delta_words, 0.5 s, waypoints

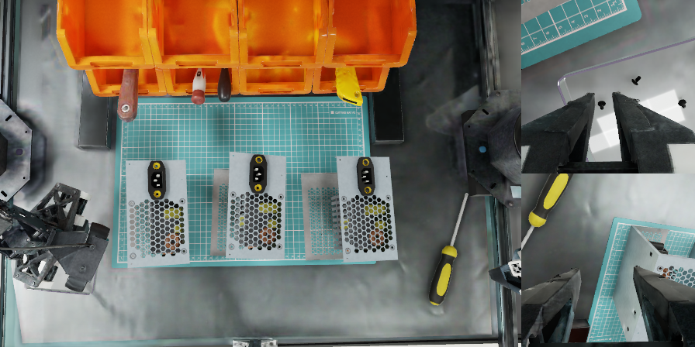R 321 574 -25, -34 93 -16, -89 -37 -26, 39. L -281 775 14, 19 98 -8, -35 0 -94, 13. Camera 806, 2 99 16, 100 -2 0

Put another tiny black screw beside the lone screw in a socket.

R right 0 tipaway 0 open 1 L left 2 down 12 away 2 tipaway 0 close 1
